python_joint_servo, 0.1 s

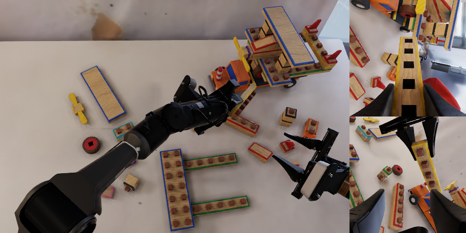R joints -23 66 -25 -93 -66 17, 268 -201 223, 67 68 -29, 67 -39 63, 49. L joints -39 106 -82 -57 19 -27, 384 -98 220, 47 -72 -51, 28 -42 86, 31. Camera 10 47 845, 48 0 -88, -1 -100 0
right.servo_j([-0.393, 1.156, -0.440, -1.618, -1.154, 0.291])
right.gripper.move(0.049)
left.servo_j([-0.685, 1.850, -1.436, -0.991, 0.340, -0.468])
left.gripper.move(0.031)

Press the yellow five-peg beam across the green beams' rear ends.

right.servo_j([-0.320, 1.186, -0.433, -1.575, -1.123, 0.292])
right.gripper.move(0.051)
left.servo_j([-0.634, 1.810, -1.503, -0.998, 0.718, -0.825])
left.gripper.move(0.000)
